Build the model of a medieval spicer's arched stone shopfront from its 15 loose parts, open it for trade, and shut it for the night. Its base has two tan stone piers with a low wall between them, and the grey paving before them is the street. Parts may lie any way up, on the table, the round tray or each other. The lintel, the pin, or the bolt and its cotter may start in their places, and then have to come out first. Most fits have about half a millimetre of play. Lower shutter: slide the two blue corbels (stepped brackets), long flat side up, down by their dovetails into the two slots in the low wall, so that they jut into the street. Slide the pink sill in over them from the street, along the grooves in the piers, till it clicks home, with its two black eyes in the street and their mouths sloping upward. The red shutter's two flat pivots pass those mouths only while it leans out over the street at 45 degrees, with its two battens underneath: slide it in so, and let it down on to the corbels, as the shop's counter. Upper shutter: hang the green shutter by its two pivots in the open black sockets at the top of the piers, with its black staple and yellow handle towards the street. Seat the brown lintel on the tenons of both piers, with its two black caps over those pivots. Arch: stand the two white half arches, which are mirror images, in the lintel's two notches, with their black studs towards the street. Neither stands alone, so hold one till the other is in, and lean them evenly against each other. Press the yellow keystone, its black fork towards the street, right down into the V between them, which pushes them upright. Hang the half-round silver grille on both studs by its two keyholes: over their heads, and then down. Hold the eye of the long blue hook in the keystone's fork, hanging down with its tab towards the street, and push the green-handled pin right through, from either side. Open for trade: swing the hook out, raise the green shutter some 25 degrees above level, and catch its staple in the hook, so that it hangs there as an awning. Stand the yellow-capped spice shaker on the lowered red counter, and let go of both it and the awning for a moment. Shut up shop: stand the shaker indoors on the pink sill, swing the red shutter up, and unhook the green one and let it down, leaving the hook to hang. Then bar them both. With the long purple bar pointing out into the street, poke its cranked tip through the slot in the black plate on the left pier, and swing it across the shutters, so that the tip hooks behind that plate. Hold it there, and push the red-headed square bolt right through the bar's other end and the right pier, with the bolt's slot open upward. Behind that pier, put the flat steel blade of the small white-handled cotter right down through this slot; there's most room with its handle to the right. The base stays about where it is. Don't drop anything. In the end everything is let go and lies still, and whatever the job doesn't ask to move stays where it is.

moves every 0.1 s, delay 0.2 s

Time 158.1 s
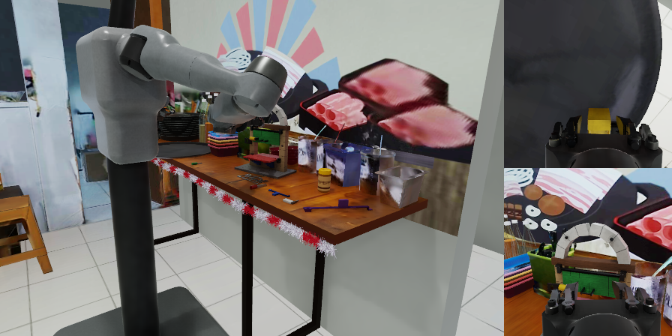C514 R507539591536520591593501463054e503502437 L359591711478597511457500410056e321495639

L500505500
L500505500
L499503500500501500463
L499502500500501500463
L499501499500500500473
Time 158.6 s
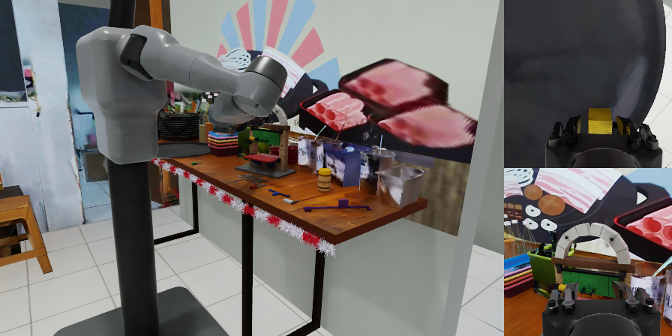C514 R507539591536520591593501463054e503502437 L358593712478597511457501410051e322496639

L500501499500500500485
L500501499500500501485
L500501499500500501485
hold
hold
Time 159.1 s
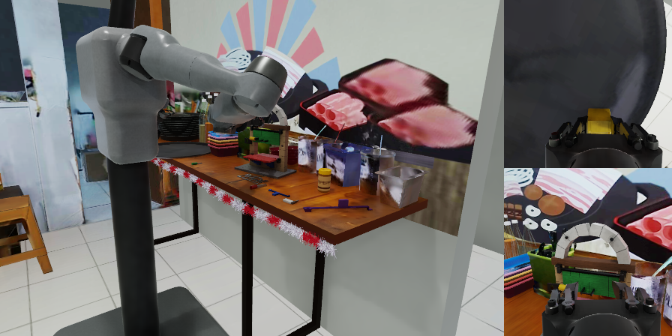C514 R507539591536520591593501463054e503502437 L358593712478597511457501410034e321495639

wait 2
L501492500
L501484500
L501471501500500499490
L502464501
L518462493497502495490
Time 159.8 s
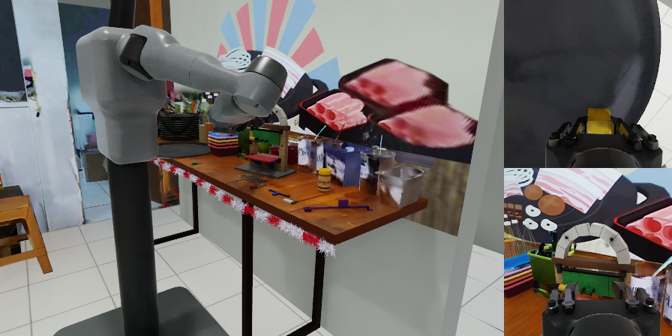C514 R507539591536520591593501463054e503502437 L358589711477597510457500410034e321494639

L535463483494503492490
L544466479494504490490
L547469478494504489490
L547472476493505489490
L547473476493505489490
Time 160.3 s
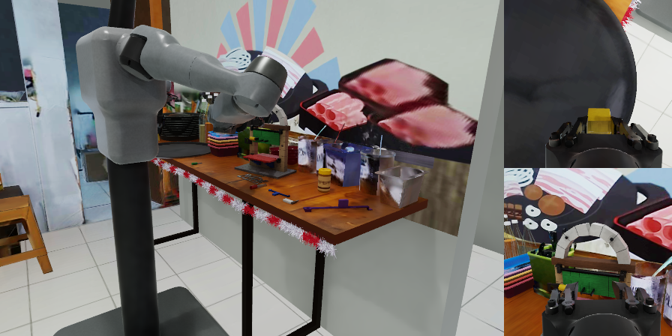C514 R507539591536520591593501463054e503502437 L372573703489599502454497411034e320489639

L545473476493504490490
L545474476493504490490
L545474475493504490490
L546474475493504490490
L547475475493504489490
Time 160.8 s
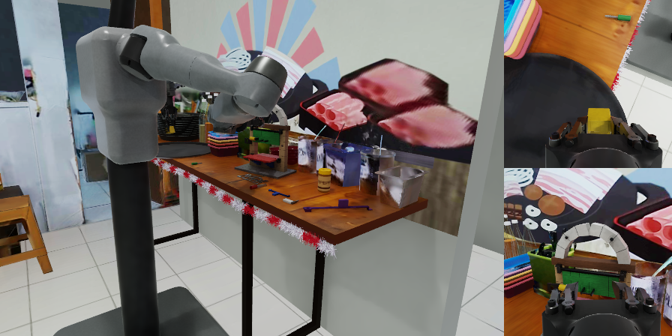C514 R507539591536520591593501463054e503502437 L396560690509599489447496416034e323484641

L547476475494504489490
L546477475494504488490
L548475474494504487490
L547476475494504488490
L548477474494504488490
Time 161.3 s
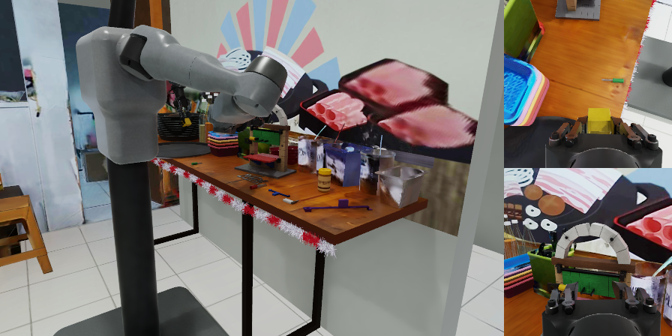C514 R507539591536520591593501463054e503502437 L422546675530592475439498420034e329482645

L548477474494503488490
L546478474495503488490
L547478473495503487490
L547477473494503487490
L547478473495504487490
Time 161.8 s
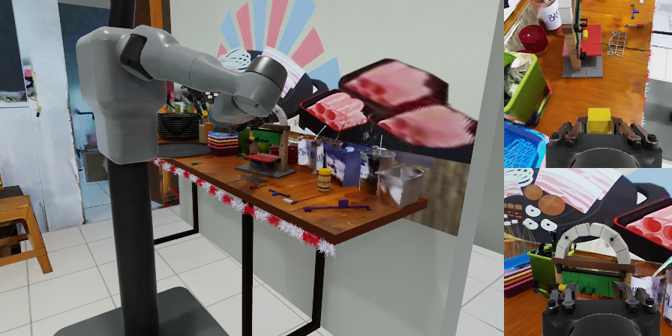C514 R507539591536520591593501463054e503502437 L445536663545582465435503424034e335483648

L547478473495503487490
L547478473495503487490
L547478473495503487490
L547478473495503487490
L547479473495502487490
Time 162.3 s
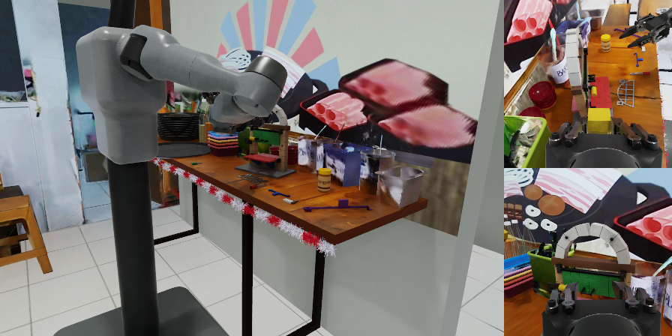C514 R507539591536520591593501463054e503502437 L469525649561565455433511427034e344485651

L548479473495502486490
L547479473495502486490
L546480474496502487490
L545481476496501487490
L542483477495501487490
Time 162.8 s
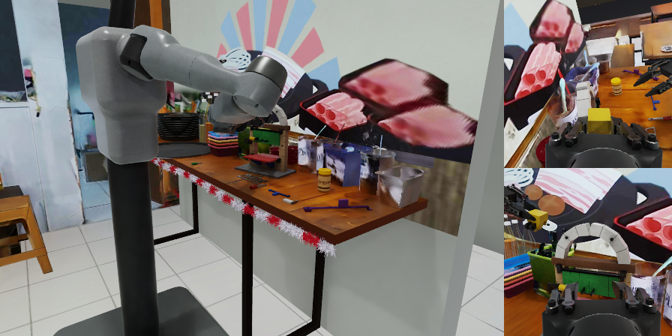C514 R507539591536520591593501463054e503502437 L494515635572545447434521428034e356490653

L538485479496501489490
L533488483497501491490
L529489485497500491490
L521497492497499493490
L513502494498500496490
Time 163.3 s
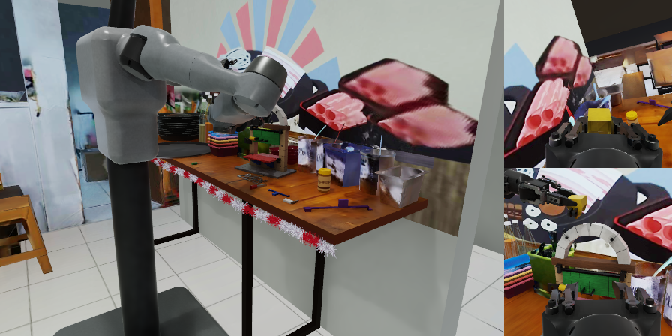C514 R507539591536520591593501463054e503502437 L514507623578527443437529428034e369496653

L506501500
L502498502
L501497503
L501498502
L500498502
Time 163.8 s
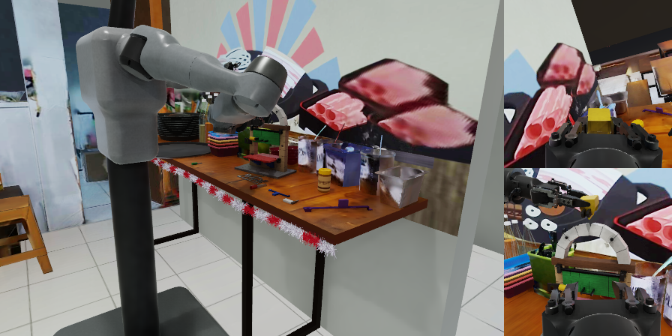C514 R507539591536520591593501463054e503501437 L518508621579522443439531427034e373499652

L500498502
L500498502
L500498502
L500498502
L500498502
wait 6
R505500500499497500500 L500503500
R509499501498493500500 L499506499500500501490
R520497499498491499500 L499509499500500502490
R524496498499490499500 L499510499499500502490
R527496497499490498500 L499508499
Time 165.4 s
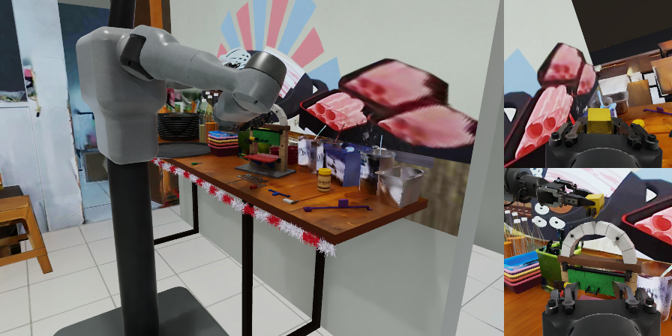C514 R507539592527522594596501472054e502499435 L518509621579522443439531427034e373499652

R527496498498489498500 L499505499
R527496499498488499500
R528495500499488499500
R528496500499489499500
R526496501499489499500
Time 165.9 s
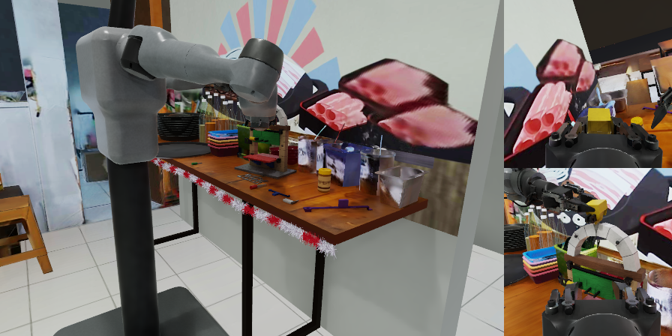C514 R515538593504524597600500496054e501494432 L518511621579523443439529427034e372500652

R523496502500489500500
R522496502500490500500
R518497502500492499500
R515497502500494499500
R509498502500497500500
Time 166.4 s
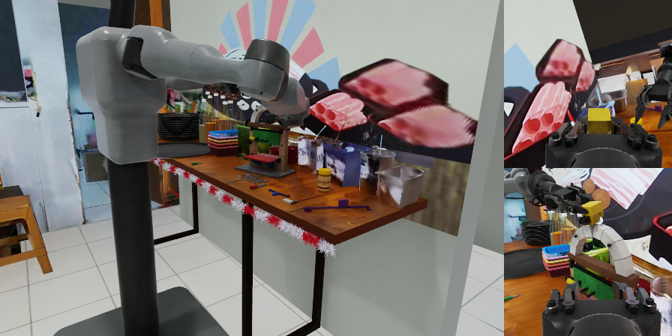C514 R524536593482526595598500518054e504493436 L518511621579523443438529427034e372500652

R506498501
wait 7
L501502500
L501504500501499500490
L501506501
L500506501
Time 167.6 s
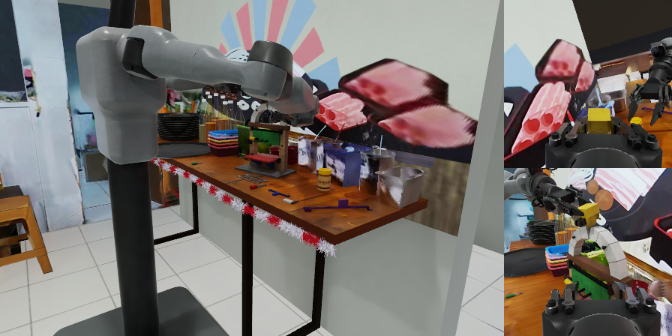C514 R526536594480526595598500521054e506493439 L518511621579523443439529427034e372500652

L501505503
L502504504
L503503504
L503502502
L503502503
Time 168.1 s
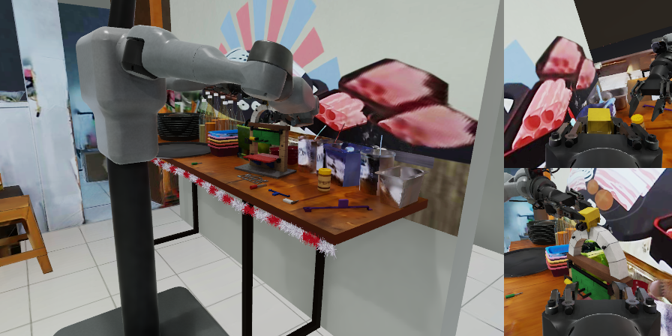C514 R527536594480526595598500521054e506493439 L518513622579523444439530426034e372501652

L503503503
L503503503495499503490
L502503503491499507490
L503503504489500509490
L503502505489500510490
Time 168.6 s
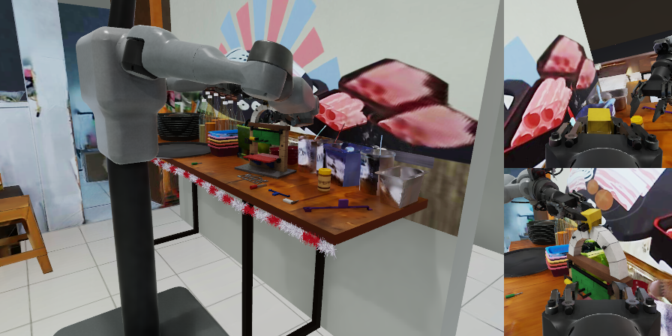C514 R527536594480526595598500521054e506493439 L519514622579523443438524425034e374501651

L504503505490499510490
L504504504490499510490
L503503502494500506490
L502504501
L501504500
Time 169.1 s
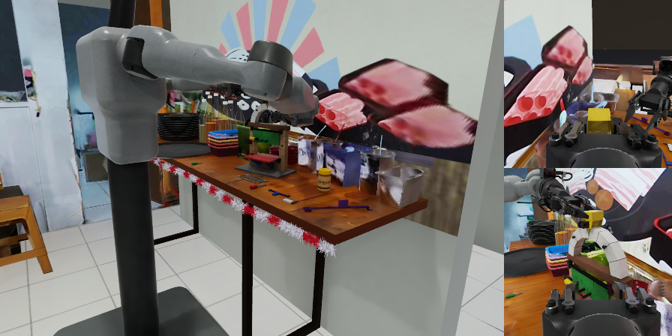C514 R527536594480526595598500521054e506493439 L520513624575523438436500423034e379501651

L501504499
L501504499
L501504499
L501504499
L501504499
L501504499
L501504499
L501504499
L500504500
L500504500
L500502499503500499490
L499501498505500496490
L498498498506500494490
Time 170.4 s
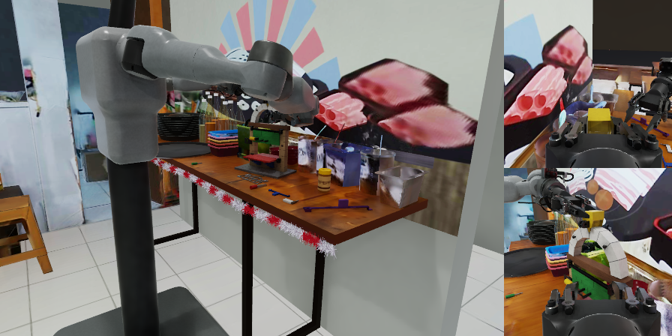C514 R527536594480526595598500521054e506493439 L520514624575524438436500423034e379501651

L498496500507500494490
L497494499510500492490
L497494498512499489490
L498494500514499487490
L498494501514499487490
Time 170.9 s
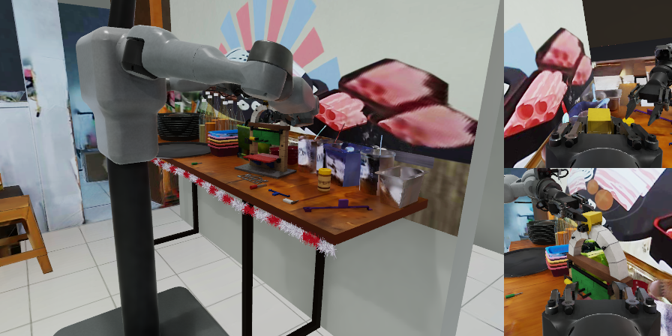C514 R527536594480526595598500521054e506493439 L519515622577524441437517425034e376502651

L499495502508499492490
L500496504502499497490
L501496505
L501496505
L501496505
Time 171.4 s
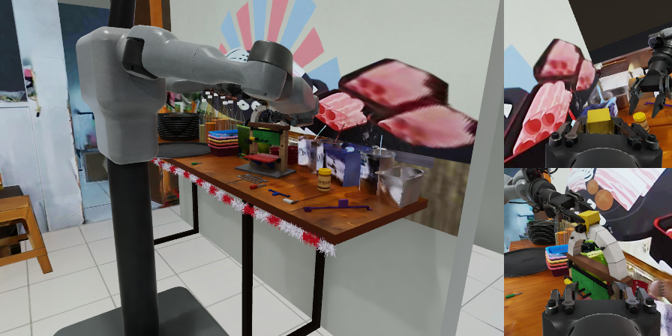C514 R527536594480526595598500521054e506493439 L518514621580522444440536428036e372502651

L501496505
L501496505
L501496505
L501496504
L500496504
L500497504
L500497503
L501497503
L501497503
L501497503
L501497503
L501497503
L500497502
L500497502
L500497502
L500497502
L501498503498499502490
L501499502495499504490
L501500501494500505490
L501501498493501506490
L501503497492502507490
L501503496491502508490
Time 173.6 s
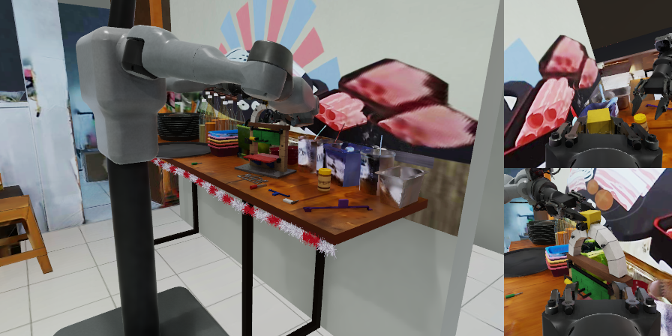C514 R527536594480526595598500521054e506493439 L519514623580523445440528425036e373502651

L501504496490502509490
L501505494490502509490
L501506495490502508490
L501506495490502508490
L500506494494502506490
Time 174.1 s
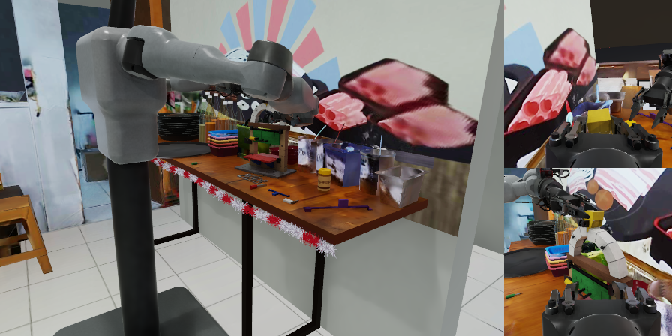C514 R527536594480526595598500521054e506493439 L520513625577524441438508422036e377502651

L499505492498502503490
L497505491
L497506491
L497505491
L498505491
L498506491
L497506491
L497505491
L498505491
L498506491
L497506491
L497505491
L499498494
L500491497500501501490
L500486497
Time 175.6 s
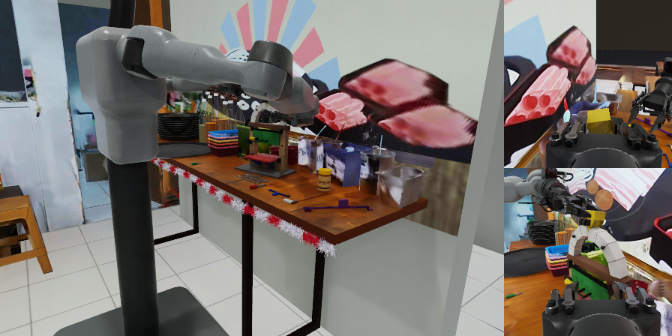C514 R527536594480526595598500521054e506493439 L521513626576524439438500422036e380502650

L498487493
L497495490
L497500490
L497503490
L498503491
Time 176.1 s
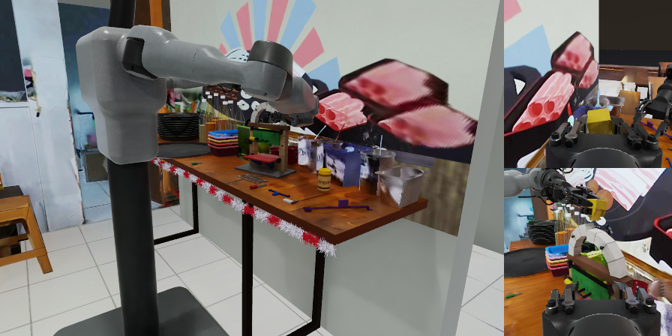C514 R527536594480526595598500521054e506493439 L521508627577524441439501421036e380501651

L498503491
L498503491
L498503490
L498503490
L498503492
L499502495
L499502497
L499502497
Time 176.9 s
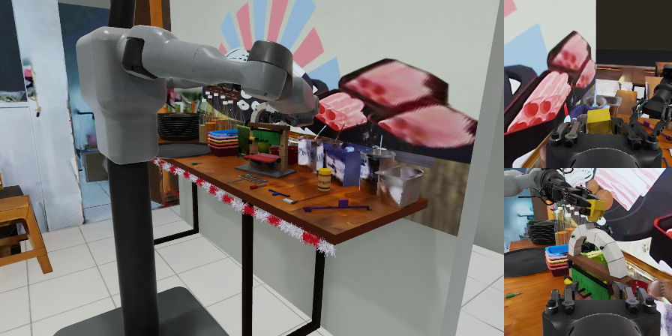C514 R527536594480526595598500521054e506493439 L521508626576524439438500422036e380501651

L499501498
L500502499
L500502499
L500502499
L499501498
L499501498
L499501498
L500502499
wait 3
R500500504502504495492 L498500497505501495490
R500499507504508490492 L497498496511501490490
R493499509504510488494 L496496495514501488490
R492500510504512487500 L496494493514501487490
R490499510505512487500 L496494492514501488490
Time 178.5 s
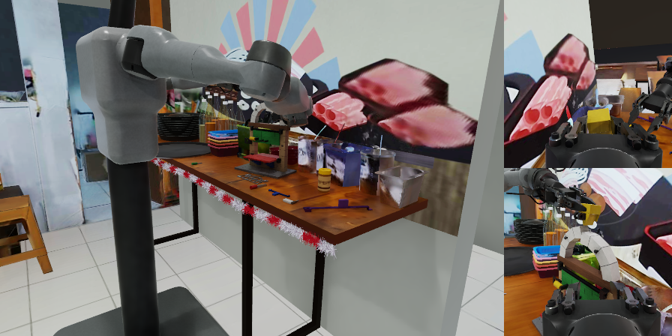C514 R529535596491523597599489512047e505494438 L520508625577523441437514423036e378501651

R490500510504512488500 L495495493513501488490
R490501511503512488500 L497495495508501492490
R489500513502512487500 L498500498
R488500513501513487500
R487499514501513487500
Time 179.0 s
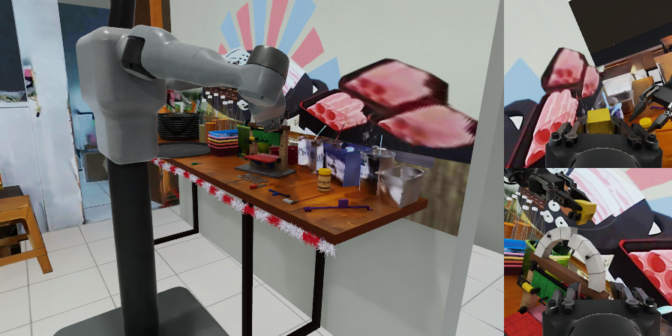C514 R529533600521515597592464485047e505497439 L519506622581521444441539429036e373502651

R486499516501513487500
R487500517500514487500
R486500517499513488500
R485500517499512489500
R489500515499510491500
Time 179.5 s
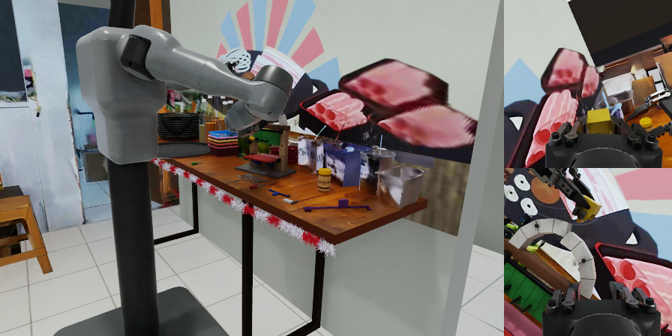C514 R529531604551505586571442461047e509506453 L519506622581521444441539429036e373502651

R490502513499508494500
R493501508500504497500
R494501505e502499509
Re502495503
hold
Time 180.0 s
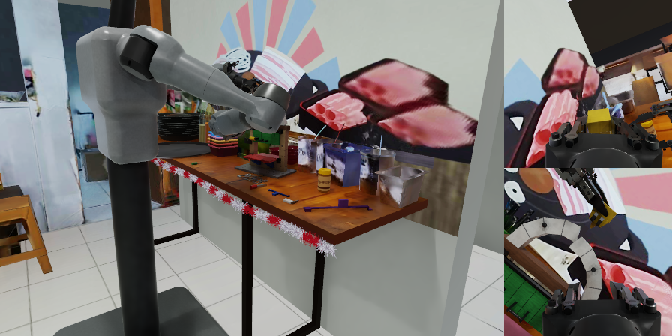C514 R526531609564499577557434452047e509515469 L519506622581521445441539429036e373502651

hold
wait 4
R506500507
R511500512
R512498513
R509497511
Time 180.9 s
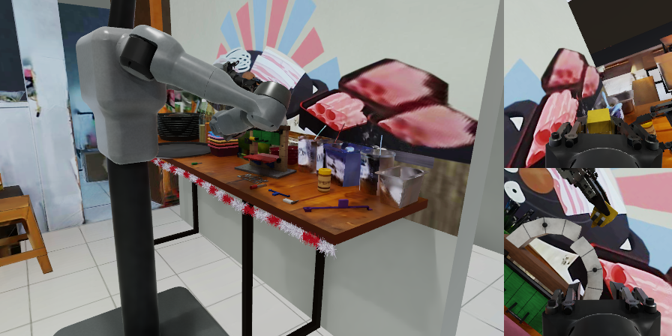C514 R527531611563499577557434452047e510514470 L519506622581521445441539429036e373502651

R507498509
R505499506e503493505
R504499505e504492505
R504498505
R504499505
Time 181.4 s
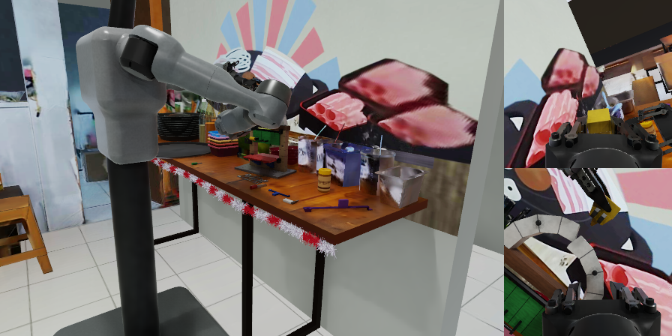C514 R531531615564499577557434452047e511513474 L519506622581521445441539429036e373502651

R504500505
R502500504
R502499504
R502499504
R502499502500500501465
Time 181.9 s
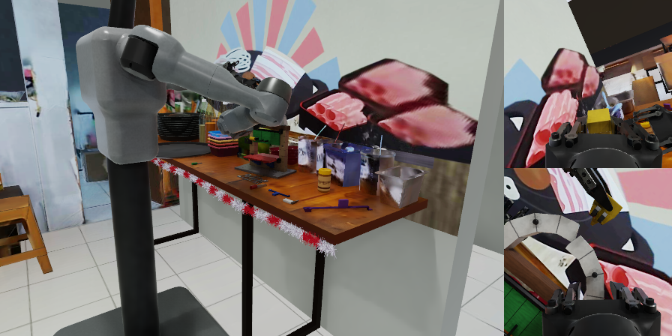C514 R532531617563499577557433452047e511512476 L519506622581521445441539429036e373502651

R501499501500499501465
R500498500500499500475
R500498500500500500487
R500498500500500500487
R499498500500500500487
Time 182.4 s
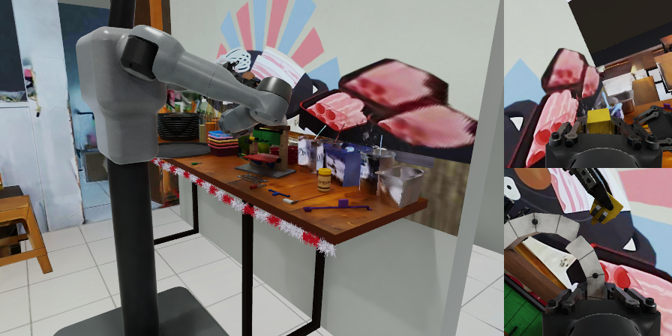C514 R533531618563500578558434453025e511511476 L519506622581521445441539429036e373502651

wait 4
R501498500502500502490
R502498499503501504490
R503499499504501505490
R503499499504501505490
R502500499502500503490
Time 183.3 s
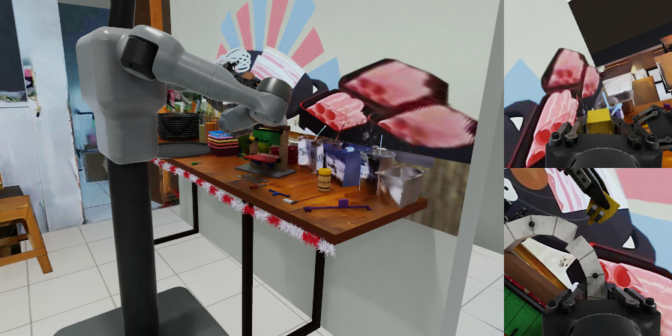C514 R533531618564500577560437451025e511512476 L519506622581521445441539429036e373502651

R502500499
hold
hold
hold
hold
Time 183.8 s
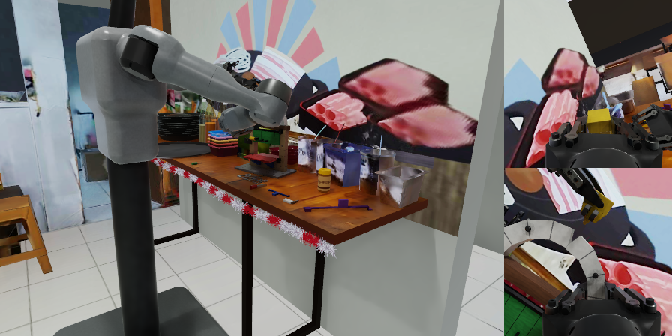C514 R534531617563501577563441449025e511512475 L519506622581521445441539429036e373502651

R501499500500501500514
R501499500500501500514
R500500500500500500512
R499503500
R499503500
R499503500
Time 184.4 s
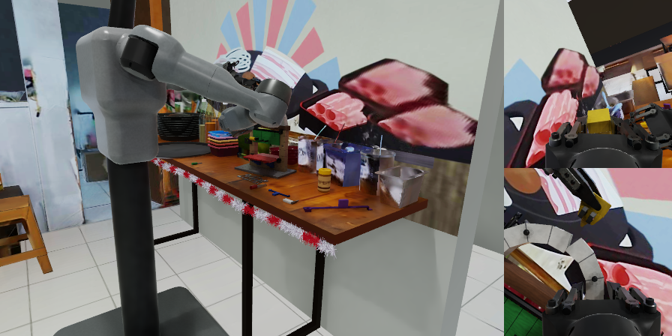C514 R534530617564500577562441449038e511513475 L519506622581521445441539429036e373502651

R499503500
R494503493
R488502486
R483502479
R481502476500499501500
R487504479500492506516
R495506483501485511516
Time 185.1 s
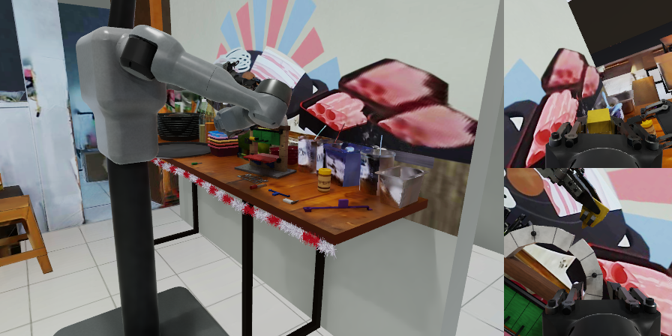C514 R528530611563500577563441449038e510511468 L519506622581521445441539429036e373502651

R507502481501485511511
R510502480500486511500
R509501482499486511500
R510499483499487511500
R512499484499488511500
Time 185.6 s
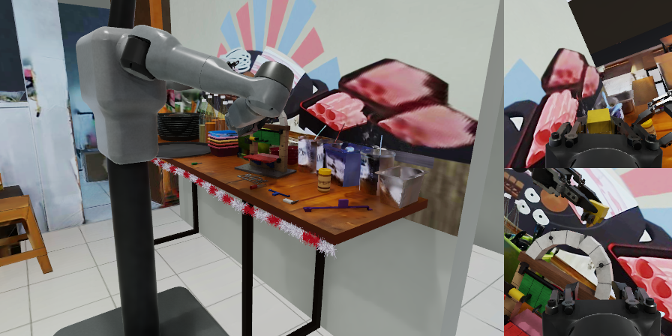C514 R524533606538510592585457470053e509502450 L519506622581521445441539429036e373502651

R511500485499488511500
R511499486498488510500
R511499486497488510500
R510498487497488511500
R510499488497488511500
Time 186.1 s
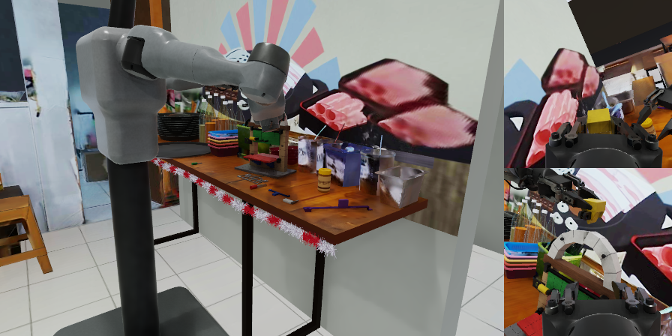C514 R524535600509519598597476495053e505494438 L519506622581521445441539429036e373502651

R510499489497489510500
R509500491496491509500
R506499494497493507500
R505498496498494506500
R504499498499497503500
